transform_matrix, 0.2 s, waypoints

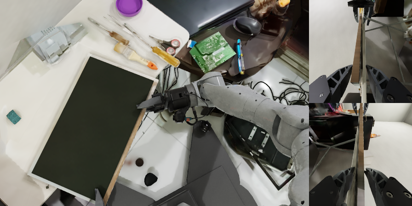R 409 -26 129, 21 98 1, 0 -1 100, 31. L 221 200 126, 98 -19 0, 0 0 -100, 32. Camera 163 42 1068, 24 -12 -96, -44 -90 0
right matrix: -0.978 0.001 0.208 0.409 0.208 -0.008 0.978 -0.026 0.003 1.000 0.008 0.129; gripper: 0.031
left matrix: -0.185 -0.002 0.983 0.221 -0.983 0.001 -0.185 0.200 -0.001 -1.000 -0.002 0.126; gripper: 0.032

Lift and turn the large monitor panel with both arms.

right matrix: -0.982 -0.001 0.187 0.415 0.187 0.003 0.982 -0.029 -0.002 1.000 -0.003 0.127; gripper: 0.000
left matrix: -0.155 0.000 0.988 0.220 -0.988 0.002 -0.155 0.197 -0.002 -1.000 0.000 0.127; gripper: 0.000
